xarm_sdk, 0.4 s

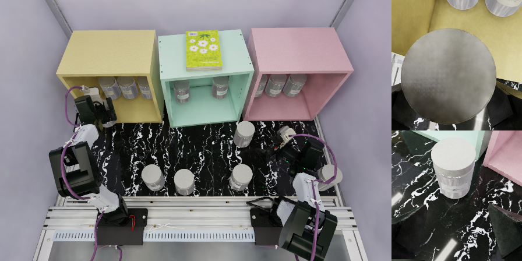R 274 -278 118, 75 61 -27, 63 -77 1, 87. L 430 432 111, 81 16 -56, 19 -98 0, 81. Camera -144 4 974, 49 1 -87, 0 -100 -1
right.set_servo_cartesian([274.3, -277.8, 118.5, 177.3, -74.6, 42.0])
right.set_gripper_position(848)
left.set_servo_cartesian([429.5, 431.6, 111.4, -179.8, -56.1, 10.8])
left.set_gripper_position(794)

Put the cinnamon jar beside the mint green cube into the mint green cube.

right.set_servo_cartesian([271.0, -275.2, 112.9, 184.9, -73.6, 34.7])
right.set_gripper_position(850)
left.set_servo_cartesian([438.0, 431.9, 120.1, -179.5, -58.2, 9.5])
left.set_gripper_position(487)
